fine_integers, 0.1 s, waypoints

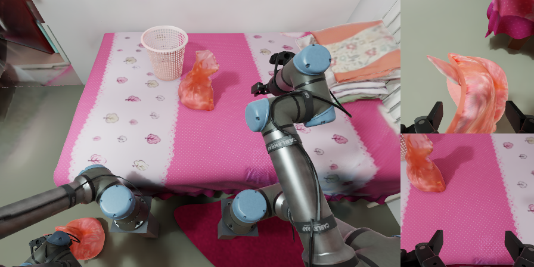R 371 -311 969, 50 1 -87, -2 -100 -2, 88. L -117 658 327, 41 23 -88, 41 -91 -5, 88. Camera -195 -45 1527, 56 -1 -83, 2 -100 3
37051,-31072,96870,-30208,316,-8056,8758,-11660,65782,32738,-28516,-5934,-6930,8753

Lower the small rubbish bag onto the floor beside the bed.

37051,-31070,96872,-30208,315,-8056,8760,-14756,64138,38918,-28575,-6000,-7003,8675
